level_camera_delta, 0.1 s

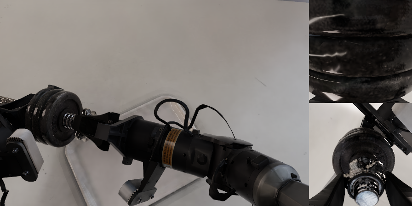R -100 475 220, -90 24 35, -35 -88 -30, 45. L -209 507 271, 41 32 85, 9 91 -39, 23. Camera 647, 0 88 48, 100 0 0

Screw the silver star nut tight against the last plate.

R499500499436515525491 L507471505511502491477
